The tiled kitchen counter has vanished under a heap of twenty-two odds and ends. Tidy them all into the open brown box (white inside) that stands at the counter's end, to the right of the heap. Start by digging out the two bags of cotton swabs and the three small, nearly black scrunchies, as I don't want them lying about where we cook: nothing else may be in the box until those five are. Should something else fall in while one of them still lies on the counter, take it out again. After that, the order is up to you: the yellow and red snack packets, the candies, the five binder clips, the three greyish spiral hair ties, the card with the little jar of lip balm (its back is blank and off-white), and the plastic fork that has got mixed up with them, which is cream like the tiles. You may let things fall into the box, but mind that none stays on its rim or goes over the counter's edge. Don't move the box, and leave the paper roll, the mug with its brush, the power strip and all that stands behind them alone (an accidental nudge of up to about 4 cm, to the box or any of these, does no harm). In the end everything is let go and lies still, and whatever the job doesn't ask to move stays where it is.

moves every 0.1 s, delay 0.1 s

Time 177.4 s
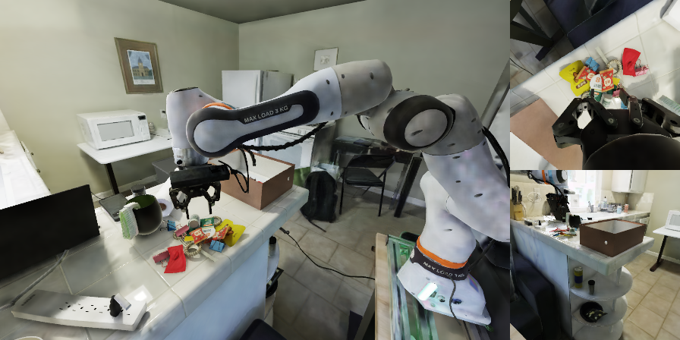C525 R461596373501600499407501463061e579519363

R497495496
R500498497
R502499499
R502500500
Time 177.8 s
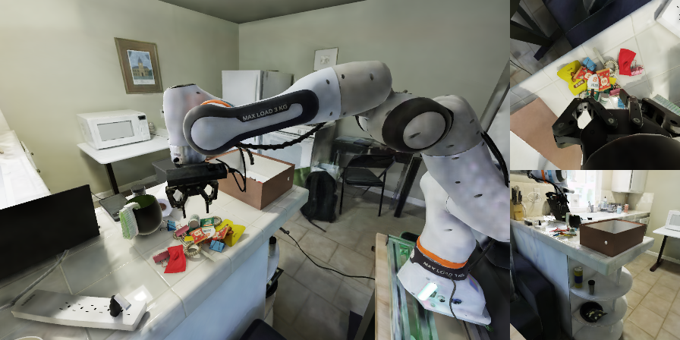C525 R459595372500600499407500462061e578520363

R502500501
hold
hold
hold
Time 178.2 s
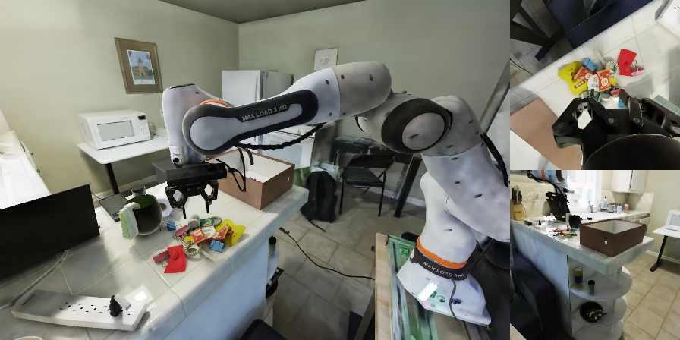C525 R459595372501600499407501462061e578520363

R500513499500495500500
R500525496500490500500
R499537496500488500500
R498541496499487501500
R498538497499489502500
R498532498500492503500
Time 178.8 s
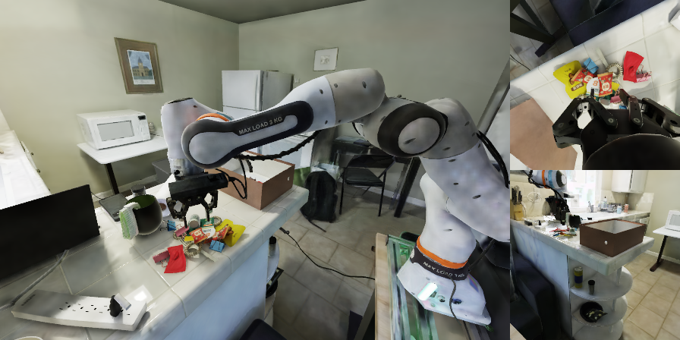C525 R459604371503600499411502455061e576523363

R499524499500494503500
R500519499500495503500
R500515499499496503500
R500512499499497503500
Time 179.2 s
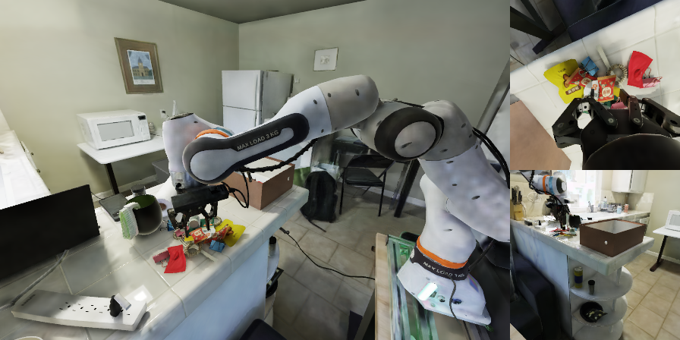C525 R459611371503600499412502452061e575524363

R500511500499497502500
R500511500499497502500
R500512500499497503500
R499511500499497503500
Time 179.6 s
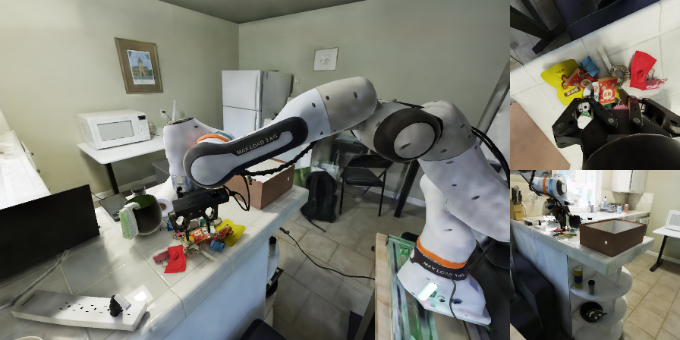C525 R459614371503600499413503452061e575525363

R500509499499497503460
R500508499499497502460
R501508499499497502460
R502509500499497502460
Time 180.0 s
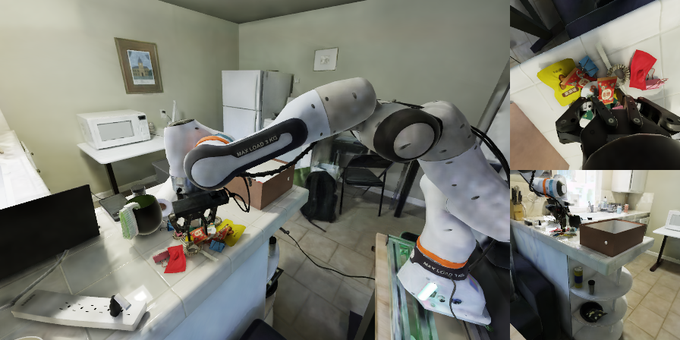C525 R458614371502600499413502451043e575525363

R502510500499497502463
R503510500499497501468
R503510500499497501468
R503509499499498501468
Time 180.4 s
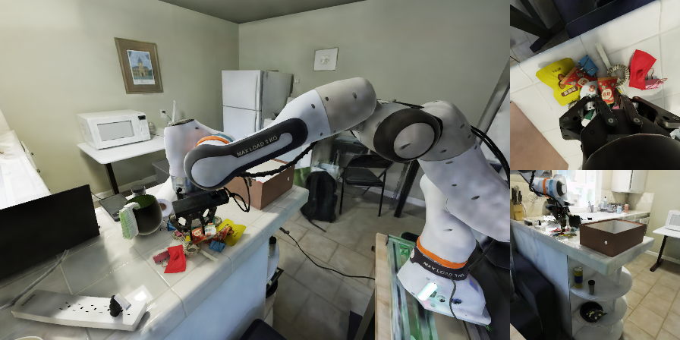C525 R458614371502600499413501451033e575525363

R503509499
R503509499
R503509499
R503509499
R503509499
R503509499
R503500499
R503491499
R503474500
R504457500
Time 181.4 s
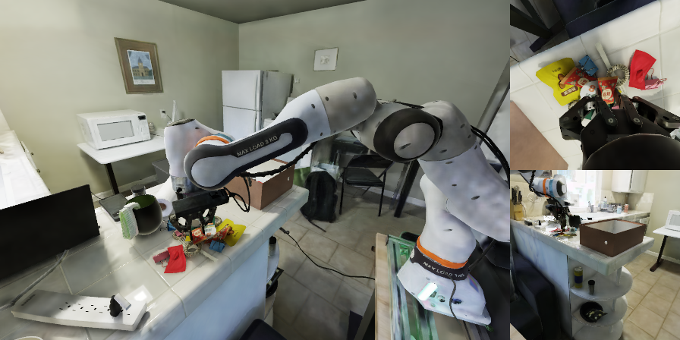C525 R458614371502600499413501451033e575524363

R504438500
R505425500
R508423507499495500490
R509428514499492500490
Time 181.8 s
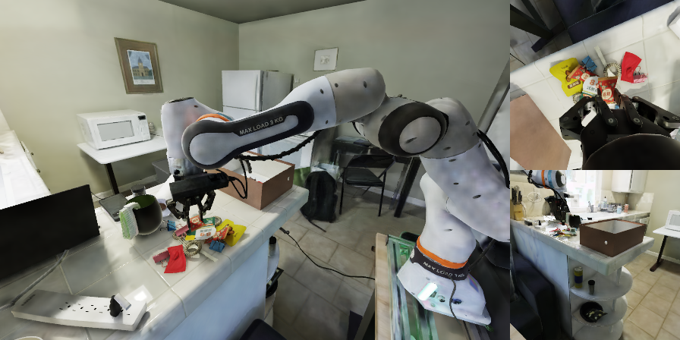C525 R458599371501600499413500450033e577522363

R512447527500491500490
R514464536500490499490
R517479543500490499490
R518486545499490499490
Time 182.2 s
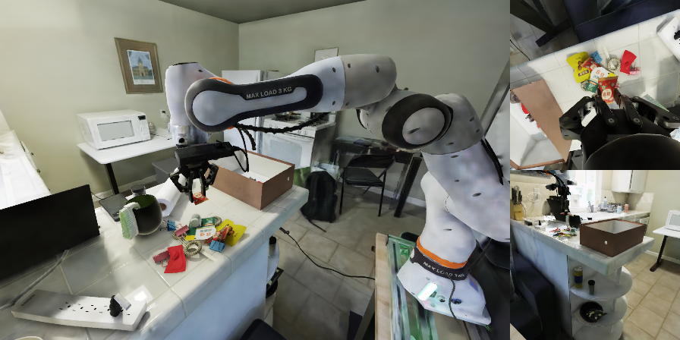C525 R460583378500600499417500444033e579518366

R515491531499492499490
R518491530499492499490
R520490529499491499490
R518491520499492499490
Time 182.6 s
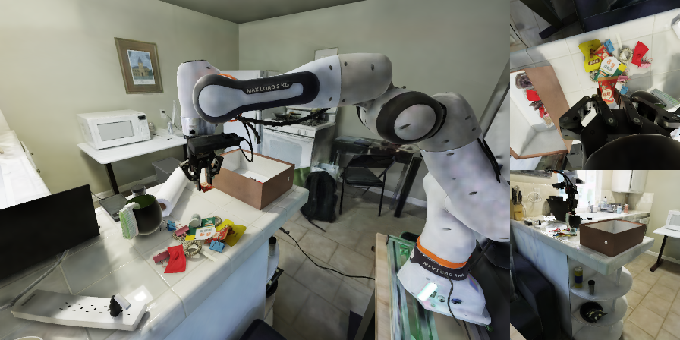C525 R463582391500600500421500438033e581518370

R521490526499491499490
R522489531499490499490
R520491523499492499490
R521490528499492499490
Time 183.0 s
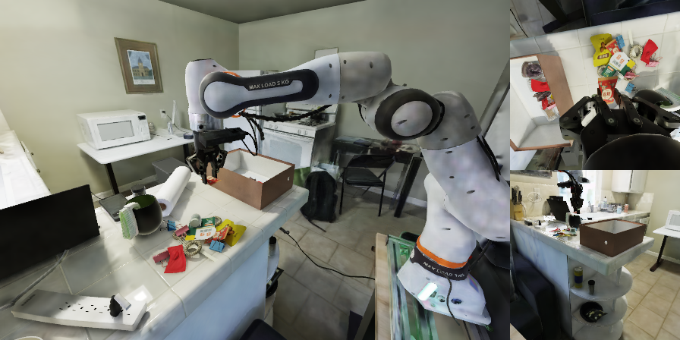C525 R465580400500600499426500433033e582516373

R522490531499491499490
R520491522499492499490
R521491527499492499490
R522490531500490499490
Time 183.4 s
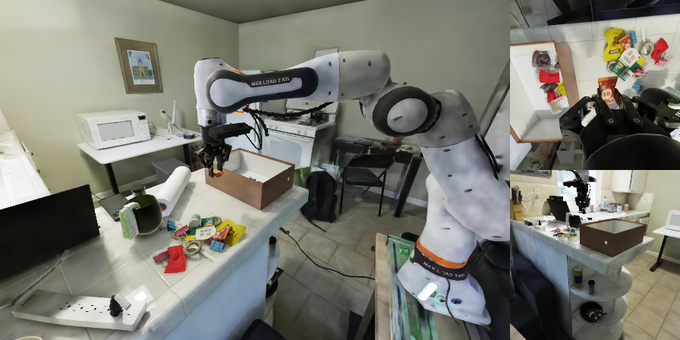C525 R469579410500600499430500428033e584516376

R519491523500492499490
R520491528500492499490
R521492532500491499490
R519493524499492499490
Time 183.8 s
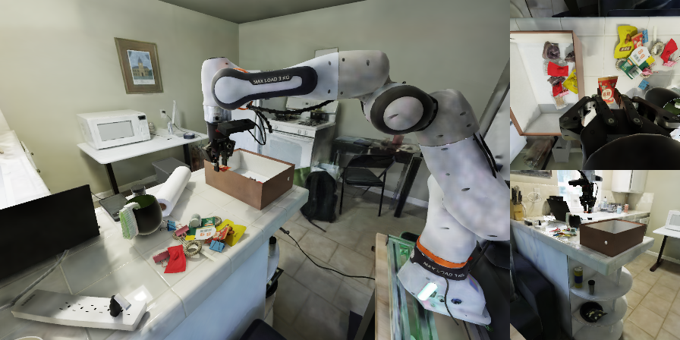C525 R472578419500600500436500423033e585515379

R520494529499492499490
R520494532499491499490
R516494523499492499490
R516495528500492500490
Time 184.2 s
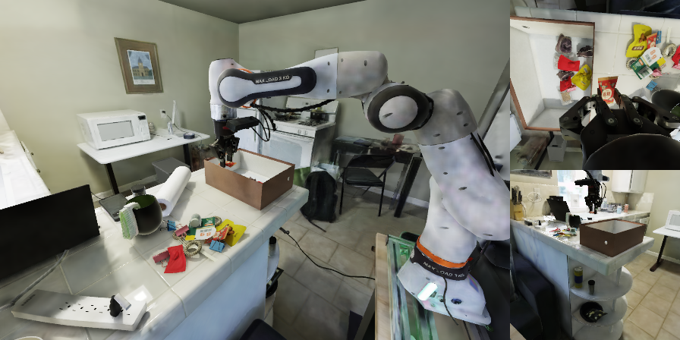C525 R476578428501600499441500419033e586515382

R516496532500491500490
R517497538500490500490
R518499544500490500490
R513499532499493500490
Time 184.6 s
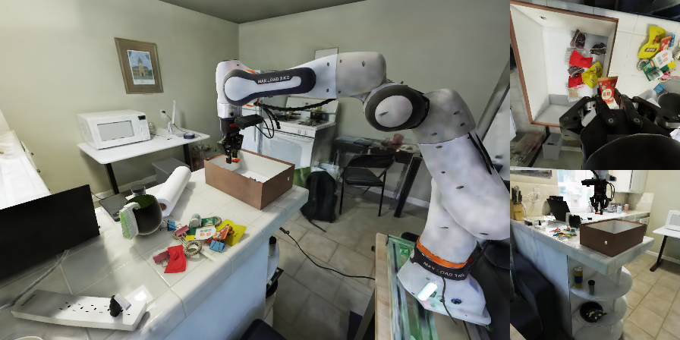C525 R481578439501600500447500415033e587515385

R511502532499493500490
R509504533499492500490
R507505534499492501526
R507505535500493501526
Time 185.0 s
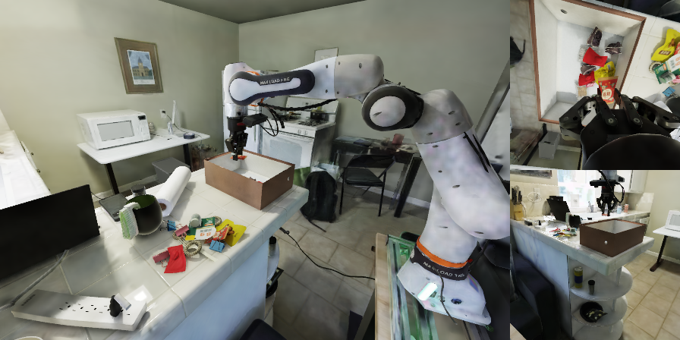C525 R485579449502600500453501412033e588516389

R504500525500495501526
R499496513500496501517
R492494495500495501508
R487494481499494501500
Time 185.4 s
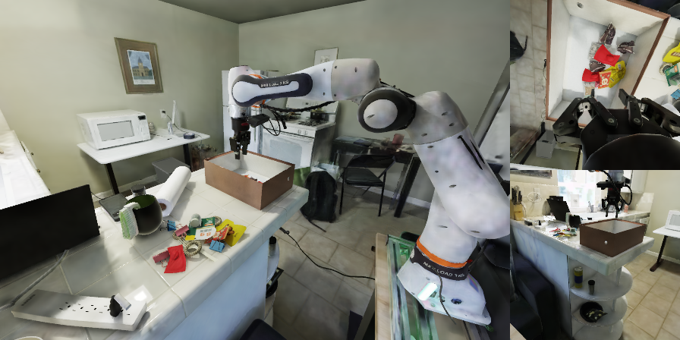C525 R488580457502600500456501410059e588518392

R483496468499493501500
R480497460499491500500
R480497456500490500500
R481497456500489500500
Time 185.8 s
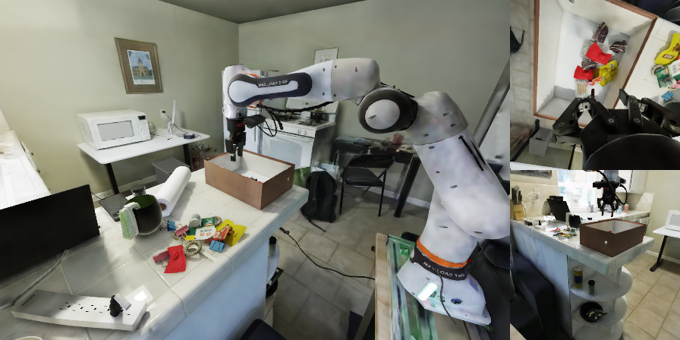C525 R483580448501600499461500408059e587518390

R483498457500488500500
R485499459500488500500
R485501460501488500500
R486503460501487500500
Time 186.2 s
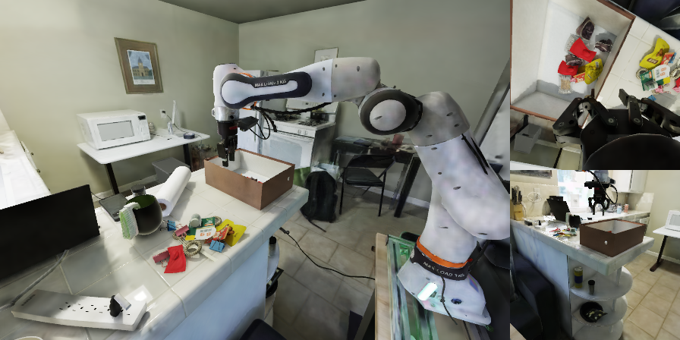C525 R476580435501600499471499404059e585518386

R485505460501487500500
R484507460501487500500
R483509461501487500500
R482511461501487501500
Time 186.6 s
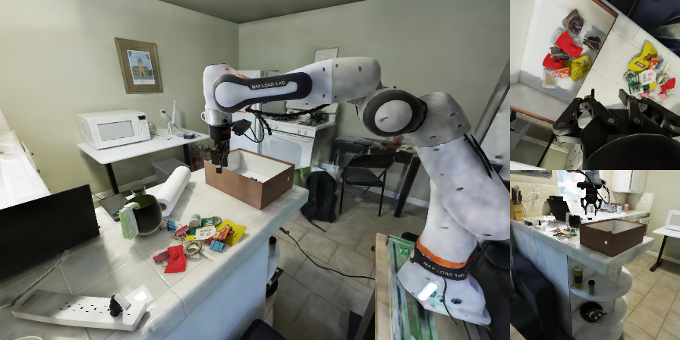C525 R472581423502600498481499402059e583518383

R481513462501487501500
R479513463502487502500
R478514464502487502500
R478515464502487502500
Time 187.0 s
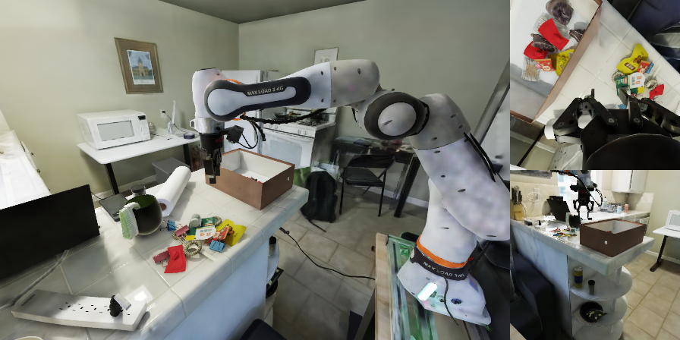C525 R466586409503600499494499400059e581520379

R477515464501487502500
R477514465501488503500
R480509476501491503500
R481508480501492503500
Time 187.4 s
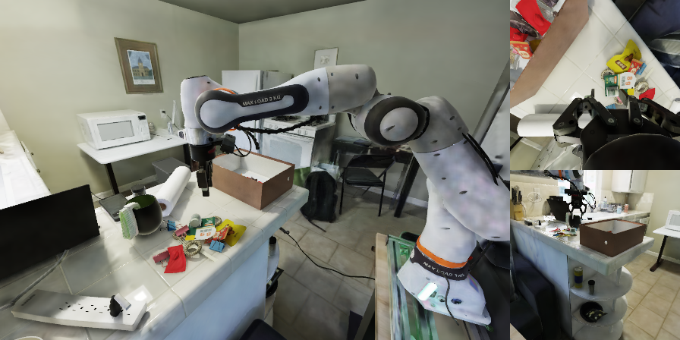C525 R462591397504600499505499400059e578522375

R482506483501493503500
R482505484501493503500
R483505485501494503500
R485502490501495503500
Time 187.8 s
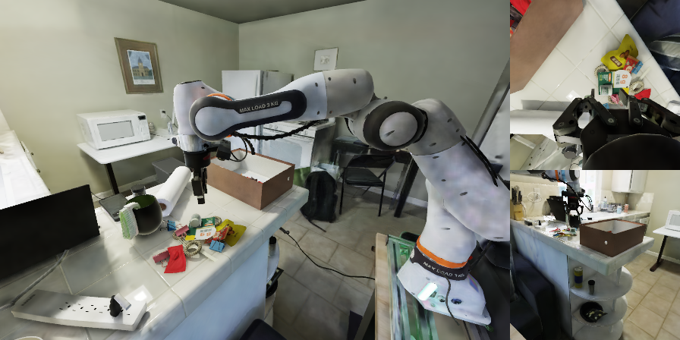C525 R459594391504600499510499401059e576524373

R486502492501496503500
R487501493501496503500
R487501493501496503500
R487501492501496502500
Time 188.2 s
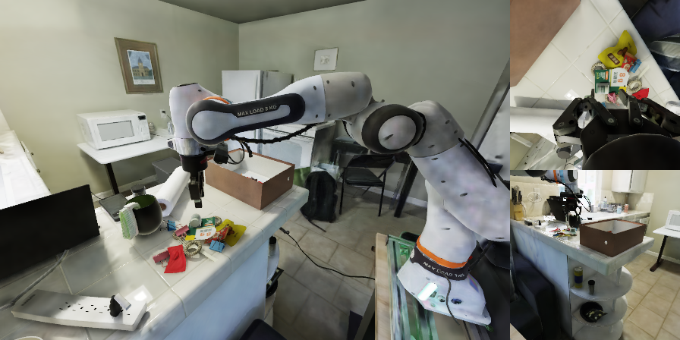C525 R458595388503600499512499401059e575526373

R487501492501496502500
R488502492501496502500
R490501494501497502500
R492499496501497502500
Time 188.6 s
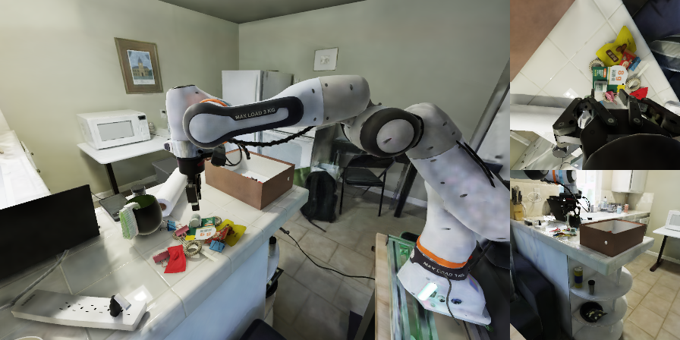C525 R456596386503600499514499401059e574528372

R493498498501498502500
R493497499
R493497499
R494497499
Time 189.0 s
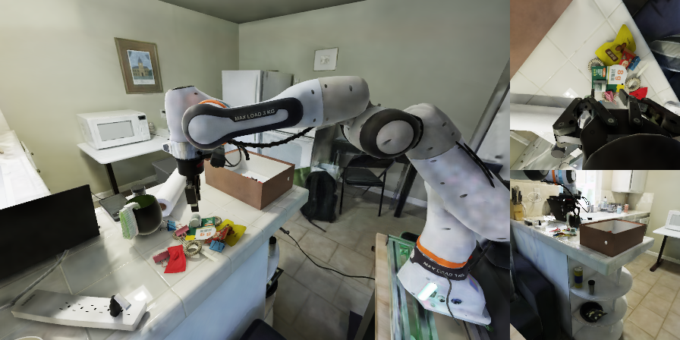C525 R455596386503600499515499401059e573528372

R494498499
R496499500
R497500500
R498501501
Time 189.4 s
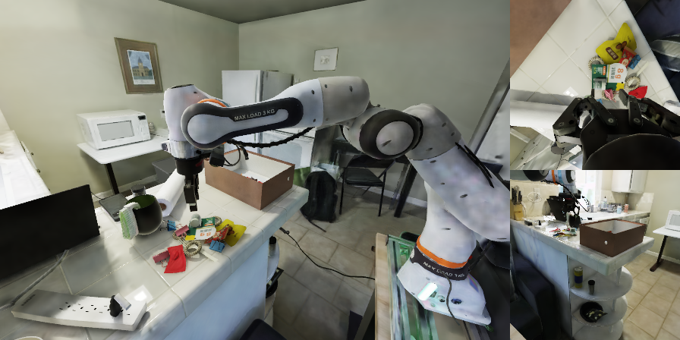C525 R454595385502600500516500401059e573528371

hold
hold
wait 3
R499512504500500500506
R497524507500500500506
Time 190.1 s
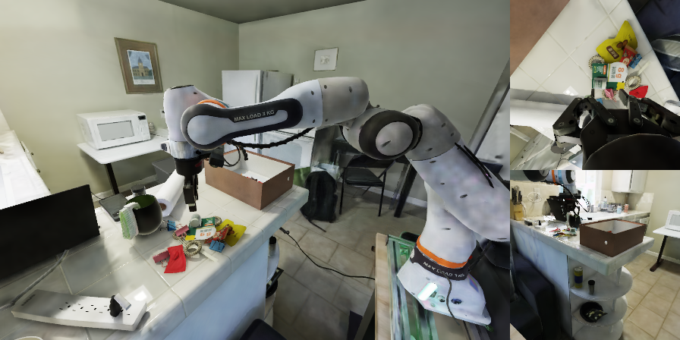C525 R454596385501600500516500401059e573529371

R497534509
R499539509
R501536508
R503529505
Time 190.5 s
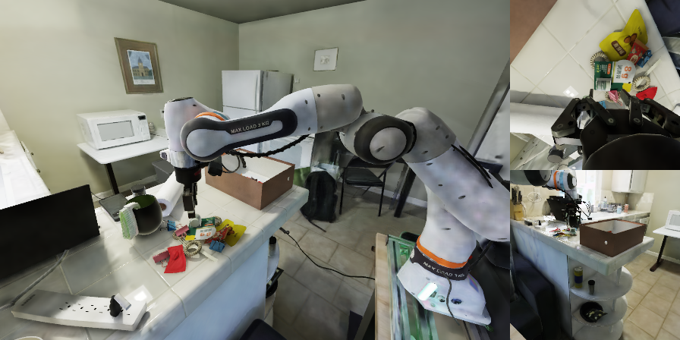C525 R452605387501600500516500401065e571532372

R505522503
R506516502
R506513501
R507510502
